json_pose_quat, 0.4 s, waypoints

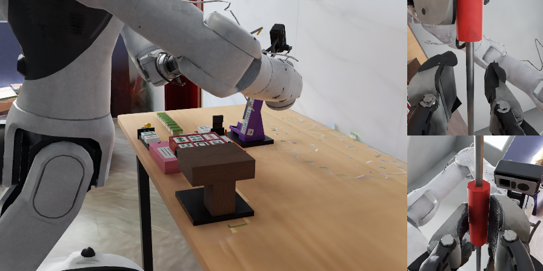R 386 21 325, -9 95 29, 36 31 -88, 18. L 315 13 298, 32 -92 25, -38 11 92, 24. Camera -75 -1043 442, 33 89 -31, 94 -34 0
{"right": {"position": [0.386, 0.021, 0.325], "rotation": [0.795, -0.577, -0.143, -0.121], "gripper": 0.018}, "left": {"position": [0.315, 0.013, 0.298], "rotation": [0.746, 0.614, 0.002, 0.256], "gripper": 0.024}}

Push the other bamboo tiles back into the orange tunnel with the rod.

{"right": {"position": [0.387, 0.022, 0.325], "gripper": 0.005}, "left": {"position": [0.315, 0.014, 0.298], "rotation": [0.748, 0.612, 0.006, 0.256], "gripper": 0.000}}
